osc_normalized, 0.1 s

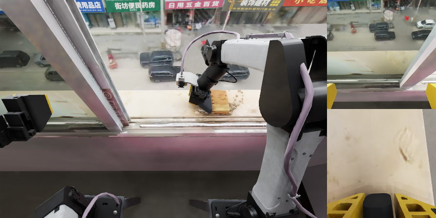R 394 -95 18, -6 38 -92, 98 -13 -12, 29. L 187 276 316, 83 2 -56, 2 -100 0, 94. Camera 47 5 548, 48 2 -88, 2 -100 -1

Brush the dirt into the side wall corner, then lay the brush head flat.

[0.004, -0.063, -0.010, 0.000, 0.007, 0.005, 0.42, 0.000, 0.000, 0.000, 0.000, 0.000, 0.000, -1.00]
